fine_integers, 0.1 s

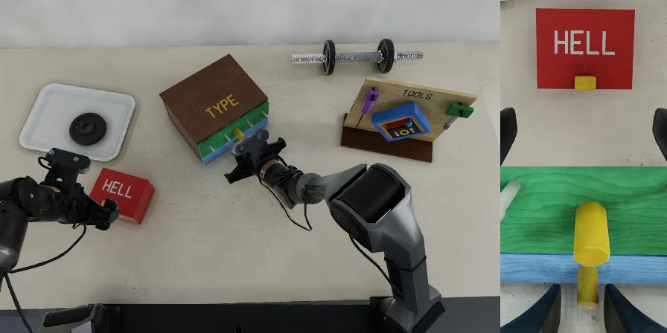R 397 1 25, 68 47 -55, 57 -82 0, 31. L 219 303 156, 25 -8 -97, -30 -95 0, 104. Camera -1 -4 865, 38 -2 -92, -3 -100 1
39675,143,2470,-24292,-7557,-13005,3144,21869,30299,15594,30393,-4717,4056,10351

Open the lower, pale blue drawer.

40224,53,2751,-24327,-7388,-13110,2932,21851,30290,15566,30390,-4714,4053,10460
